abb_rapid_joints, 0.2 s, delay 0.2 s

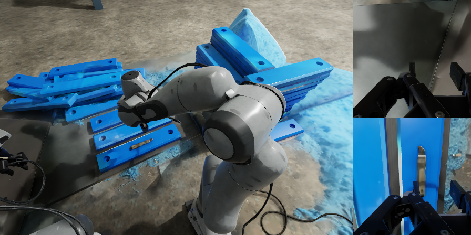R joints 66 -11 -41 -139 -10 130 -67, 428 -73 193, 0 1 -100, -99 -16 0, 46. L joints 8 -20 22 -147 9 127 18, 359 483 208, 0 0 -100, -11 99 0, 51. Camera -129 -79 944, 59 -19 -78, -30 -95 0
T_ROB_R: MoveAbsJ [65.9,-11.1,-41.2,-138.8,-9.7,130.2,-66.5], vmax, fine, tool0;
T_ROB_R: g_MoveTo 46.4;
T_ROB_L: MoveAbsJ [7.8,-20.2,22.4,-146.6,9.3,127.0,17.9], vmax, fine, tool0;
T_ROB_L: g_MoveTo 51.2;

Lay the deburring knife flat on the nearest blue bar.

Stop;
